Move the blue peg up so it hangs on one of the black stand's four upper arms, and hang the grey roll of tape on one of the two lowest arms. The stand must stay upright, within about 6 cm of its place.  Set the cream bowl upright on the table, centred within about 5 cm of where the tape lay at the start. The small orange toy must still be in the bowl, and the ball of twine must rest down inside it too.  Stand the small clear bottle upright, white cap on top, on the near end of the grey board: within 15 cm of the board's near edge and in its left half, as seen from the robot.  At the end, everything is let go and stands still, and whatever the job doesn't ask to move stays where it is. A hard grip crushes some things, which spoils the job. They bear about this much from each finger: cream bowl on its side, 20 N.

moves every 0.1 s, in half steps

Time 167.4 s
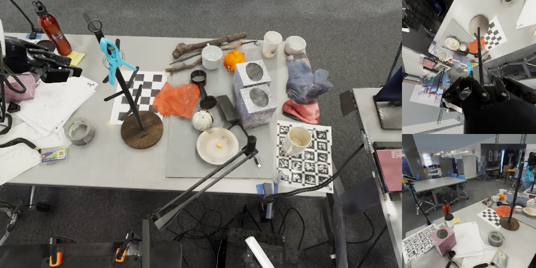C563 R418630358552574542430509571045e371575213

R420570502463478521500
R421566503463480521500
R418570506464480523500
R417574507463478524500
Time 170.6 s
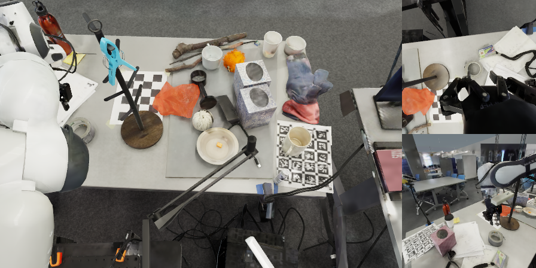C563 R370707376502595468401506511060e416612292

R473572514478484504500
R474566513481486505500
R476560508481486505500
R478558507482486504500
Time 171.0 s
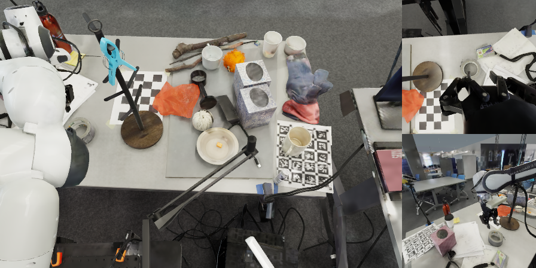C563 R367714379500592461400503507060e411624298

R479558506482486504500
R480556503484486502500
R483546498487488500500
R485542497487490500500
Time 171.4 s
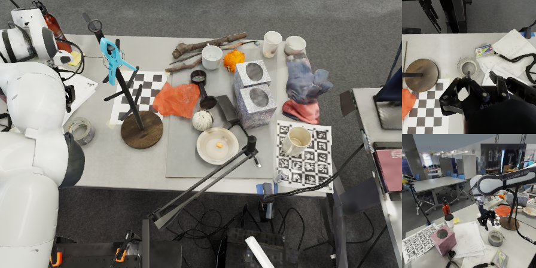C563 R365718381499590456400501504060e404634301

R486538495490490500500
R486538495490488500500e427580504
R486540495490488500500
R485542494489488499500
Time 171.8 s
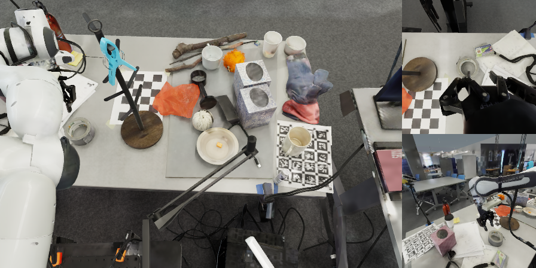C563 R365720382499589454400500502060e398641301

R484540492490490500500
R483536488493492501500
R483528485493492501500
R486522483493494501500
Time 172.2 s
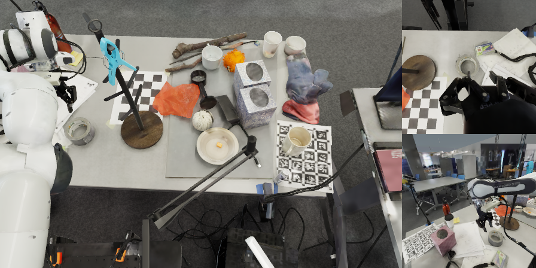C563 R364723383500589453400501501060e391649301

R488518481493494501500
R487516487493494501500
R491510492
R498504497
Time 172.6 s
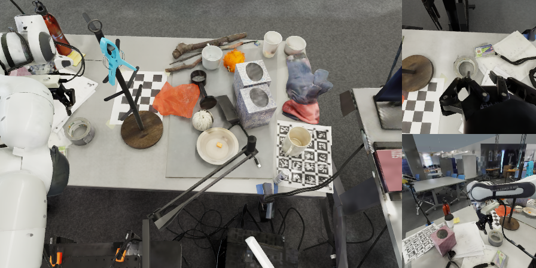C563 R362725381501588452400500498060e389652300

R502500499
R504498502
R504498502
hold
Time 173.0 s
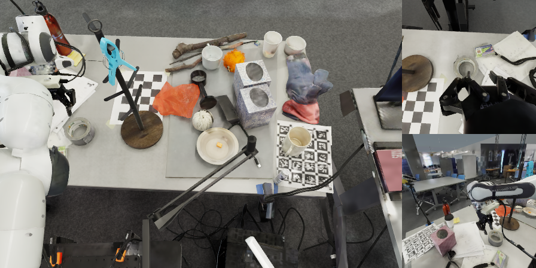C563 R363725381501587451400500498060e388652300

hold
hold
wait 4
R493500498500498500500e503488500
R482510494500494500500e504478502
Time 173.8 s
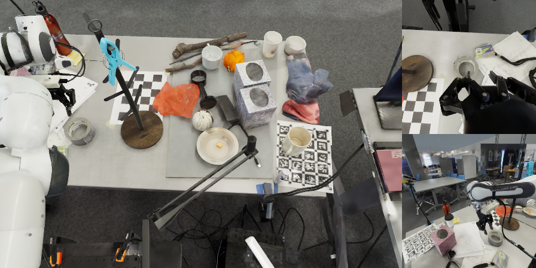C563 R362725380501587451400499498060e388652300

R476522488500492500500e506464501
R483534485499492498500e506448501
R504536482499498496500e507434499
R523532484499504496500e512428499
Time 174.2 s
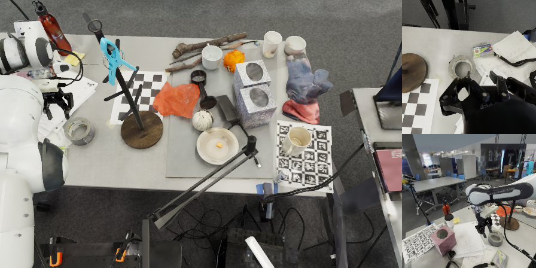C563 R360730379501587451400499496060e389648300

R530520489500506497500e512432499
R523506490e509448498
R507498489
R491496489
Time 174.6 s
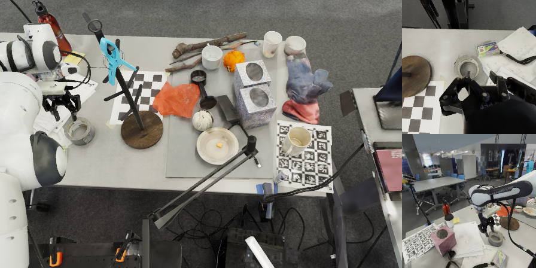C563 R365732379501587451400501500060e391642300

R484500490
R481502492
R482504494
R484504495
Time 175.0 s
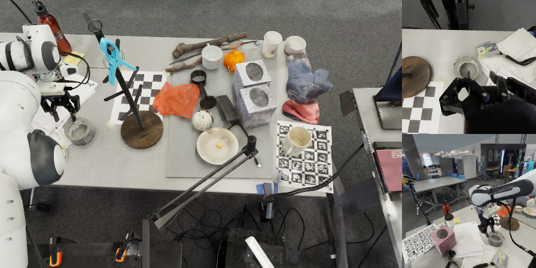C563 R365732378501587451400501500060e391640300

R486502495
R490500497
R496498501
hold
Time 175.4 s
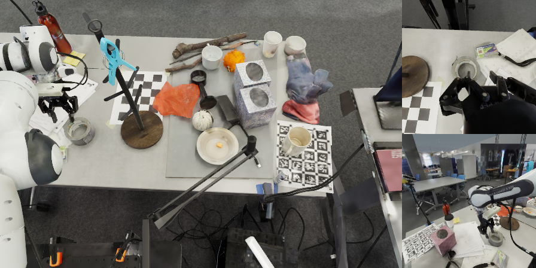C563 R363732377501587451400500498060e390639300

hold
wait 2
R501522489
R503546478
R503562465
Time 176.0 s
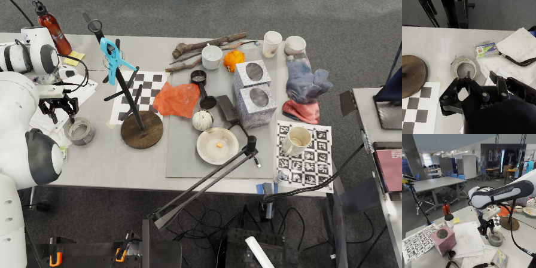C563 R363735377500587451400500499060e390638300

R504568456
R505552461
R505532468
R505512481499500498460
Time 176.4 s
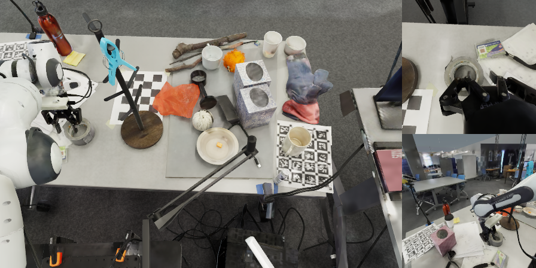C563 R363744372500587451400500499058e391636300

R504498489499500498460
R503494495500500500460
R503494498502500499460
R503496498502500499463
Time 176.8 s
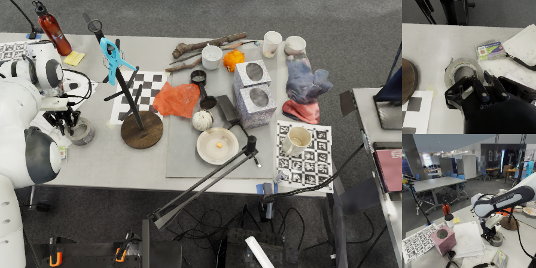C563 R363744371501587451400500498022e391635300

R503498498502500499473
R503498498500500500483
R503498498499500498483
R503500500499500498483
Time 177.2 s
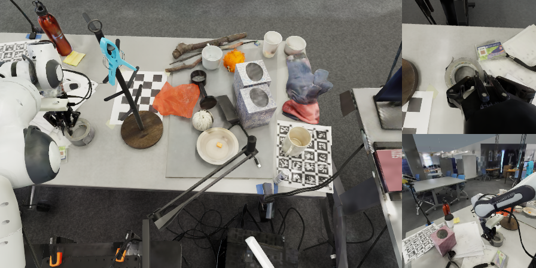C563 R363744371500587451400500499017e391633299

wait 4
R499472493502500496490
R496446482505500494490
R505420471511500489490
R514404463518500484490
R525410458520500480490
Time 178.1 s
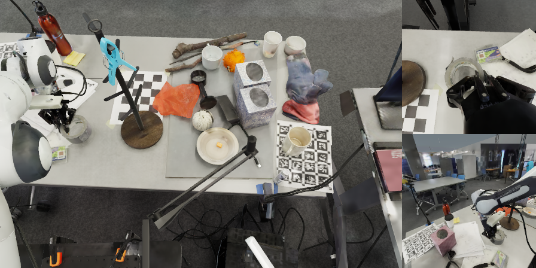C563 R363735369503589455400503498017e391623296

R533424454520500480490
R537440453520502477490
R542452457521502478490
R557442453527502473490
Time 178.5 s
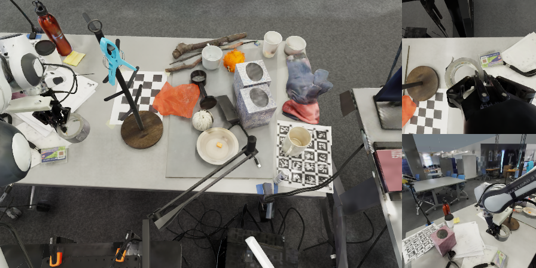C563 R367726365511592463401512498017e392606288

R569428449534502469490
R577412443540502464490
R580402437542502462490
R581398434543502464490
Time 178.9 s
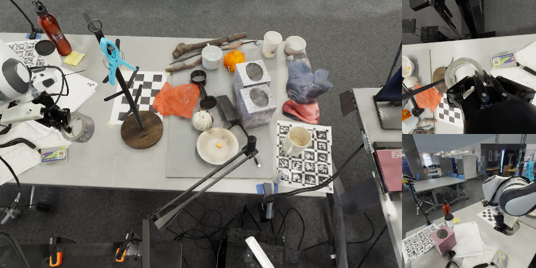C563 R378716359528593478404529501017e392591276

R581402434543502467490
R586408441542502470490
R587414445541502471490
R588428457536502475490
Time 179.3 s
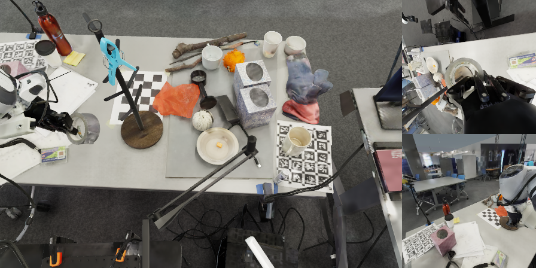C563 R391703351545589495411545508017e394579260

R587438465534500479490
R570454479527500486490
R571466490524500489490
R575472502523500490490
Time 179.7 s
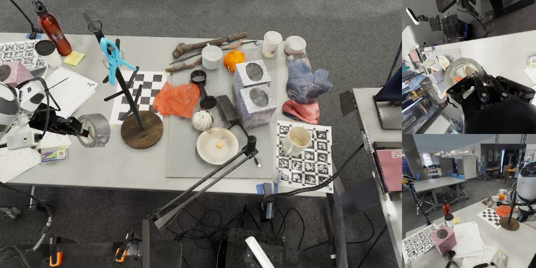C563 R403697347554584505416552514017e397573250

R556480507519500492490
R552492521516500495490
R545504536513500497490
R543518552509500498490
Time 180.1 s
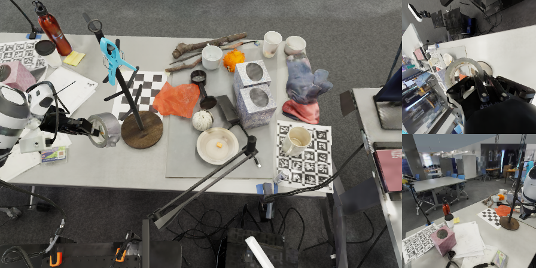C563 R412697348557582510418555517017e399573249

R542530566507500499490
R535542571
R528546577
R517536568
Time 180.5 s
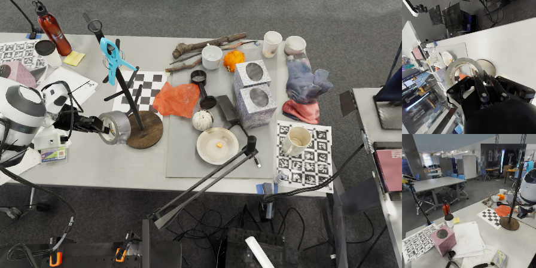C563 R417702353557582510418555517017e399575254

R512534561
R507532555
R507530551
R504522545
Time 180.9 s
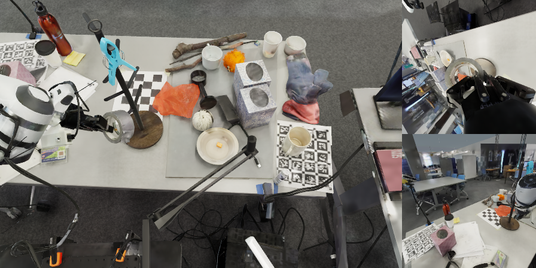C563 R418707356557582510418555517017e398577259

R506518543
R505516542507500499490
R506516541507500499490
R506516541
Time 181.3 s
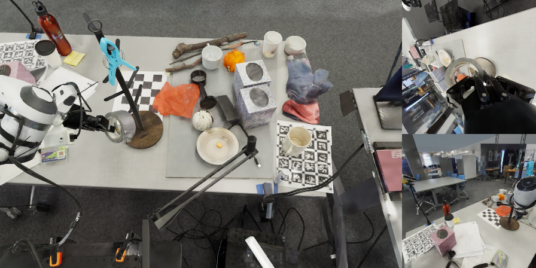C563 R418709358557582510418555517017e398579262

R506518541
R506516541
R505512539
R504506535
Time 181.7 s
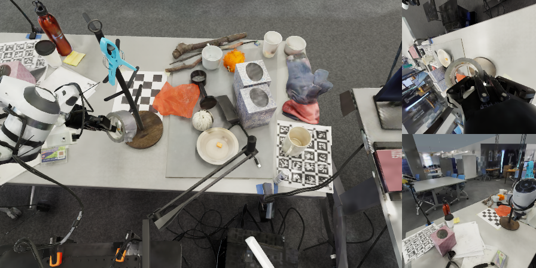C563 R419711359557582510418555517017e398580264

R505504532
R503504530
R505502529
R504502525
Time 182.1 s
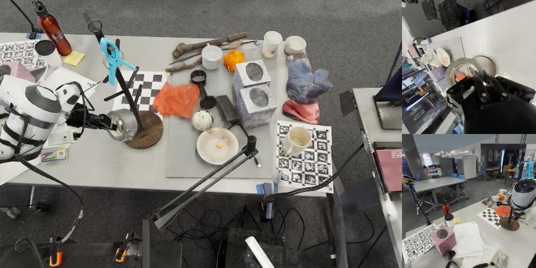C563 R419711361557582512418554518017e397581265

R502502519
R500500510
R498500504
hold
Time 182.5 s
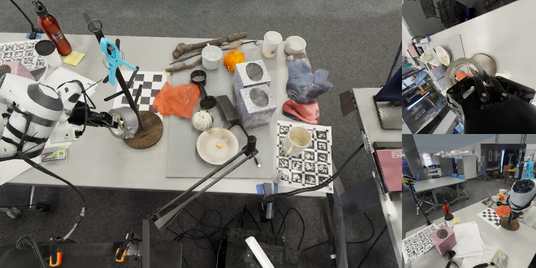C563 R419712363557581512418554519017e397582266

R498498497
R498498497
R498498497
R498498497
R498498497
R498498497
R499498496
R499498496
R500498497
R502498496
R502498496498500501525
R502498496498500501525
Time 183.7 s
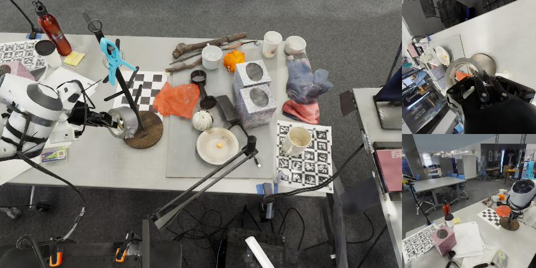C563 R419712363557581513418554519022e397582266

R502498496498500501525
R502498496498500501516
R499498496498500501507
R499500496
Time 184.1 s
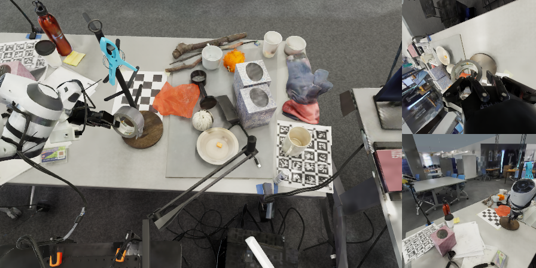C563 R419711363557581513418554519042e397582266

R499500496
R499502496
R499502496
R499502496
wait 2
R484478482
